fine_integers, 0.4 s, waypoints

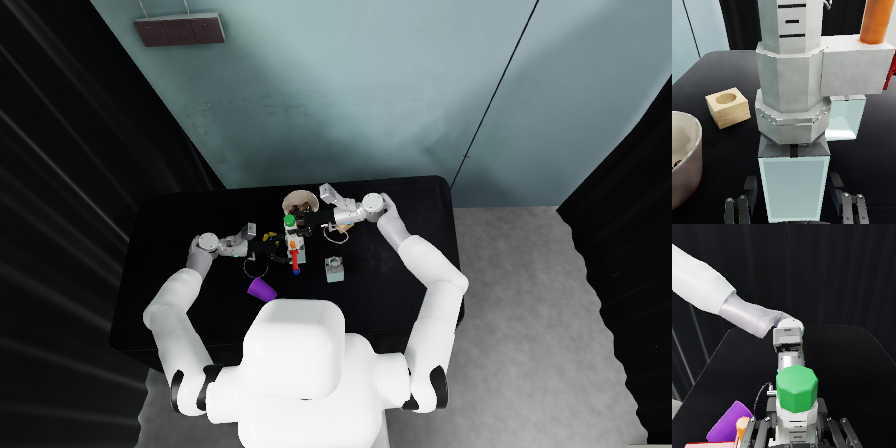R 493 77 230, -10 97 -22, 99 10 -1, 35. L 490 107 64, 9 -95 -30, -100 -10 0, 71. Camera -96 -48 1296, 49 -1 -87, -1 -100 1
49341,7656,22960,-12888,-14152,-10166,3503,49010,10702,6426,15096,-13729,11157,7129

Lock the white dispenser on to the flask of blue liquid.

49341,7656,25960,-12739,-14102,-10321,0,49073,10738,6408,15132,-13698,11204,7168
